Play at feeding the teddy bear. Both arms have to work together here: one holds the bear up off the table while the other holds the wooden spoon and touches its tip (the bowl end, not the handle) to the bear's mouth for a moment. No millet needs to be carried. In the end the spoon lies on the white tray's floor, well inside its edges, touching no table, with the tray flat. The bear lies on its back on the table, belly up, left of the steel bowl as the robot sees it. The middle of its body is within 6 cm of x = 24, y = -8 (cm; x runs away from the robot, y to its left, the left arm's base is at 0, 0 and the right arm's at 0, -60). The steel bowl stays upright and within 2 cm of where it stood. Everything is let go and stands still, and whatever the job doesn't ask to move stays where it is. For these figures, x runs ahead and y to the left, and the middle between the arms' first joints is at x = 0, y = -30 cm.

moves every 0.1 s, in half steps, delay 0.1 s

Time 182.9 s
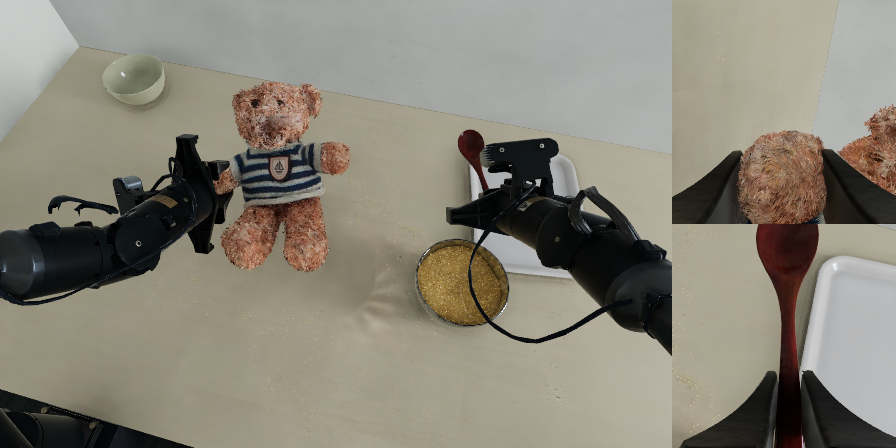C562 R558629330500575566600495506012 L457626335523559577502420561039

R584536516506528501490 L449524443468504495490
R564526511504522501490 L462522456474504496490
R566526509505520503490 L464524453473504498490
R571528513505522503490 L459524448469502499490
R584532516505524503490 L450524440465502500490
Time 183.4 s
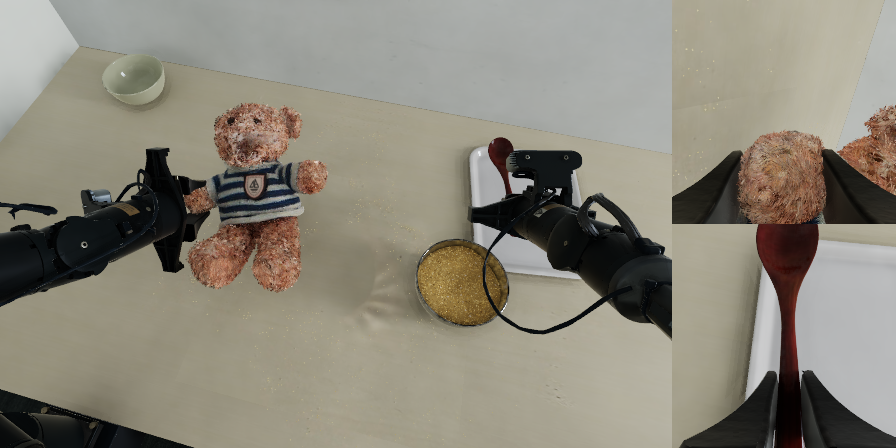C562 R571637331509575565600496492012 L448627327527570566500431573039

R565518515507520502490 L466522453471502501490
R560518516509518504490 L462524447469502501490
R561526520510518506490 L452526440464500505490
R558528519507516504490 L450524438464498503490
R543534514507508504490 L446526433460498506490
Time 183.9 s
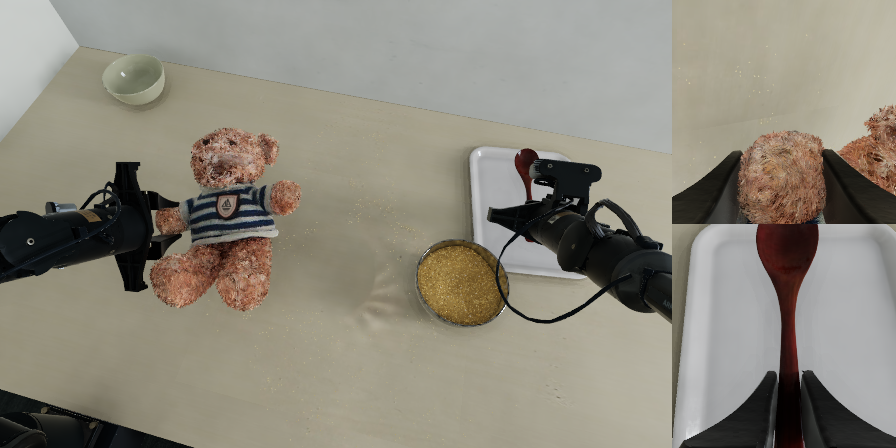C562 R582646333515576564598498479012 L438629318526581552501446584039

R525536510507504502490 L444526429461498508490
R515530511507502502490 L451524436465496507490
R510520508507500502490 L454532439465498509490
R512512507507502502490 L458538445467496508490
R512506507506502501490 L465538449470498505490
